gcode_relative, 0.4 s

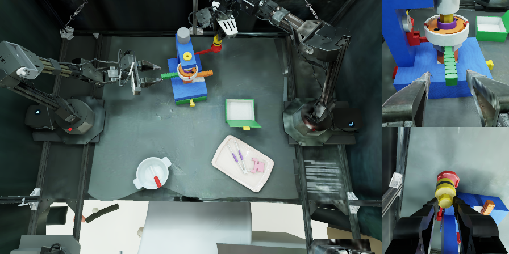R 317 -93 145, -7 18 -98, -94 -34 0, 21. L 153 138 129, 19 -95 -25, -98 -20 -1, 41. Camera -300 20 983, 27 -1 -96, 1 -100 1

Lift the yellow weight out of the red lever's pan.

T1 G91 G1 X25.3 Y-45.9 Z-14.2 A2.2 B-2.5 C-0.1 S0.0
T2 G91 G1 X0.0 Y0.0 Z0.0 A0.0 B0.0 C0.0 S40.0
